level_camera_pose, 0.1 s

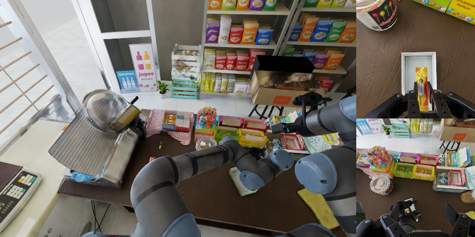R 407 532 427, -1 87 49, 100 3 -3, 88. L 343 860 399, -7 97 24, 96 0 27, 22. Camera 957, -2 72 69, 100 2 0
R602633357499587549600503497088 L586715350493597524596500527022

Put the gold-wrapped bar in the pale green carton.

L586716349493597525596500527000
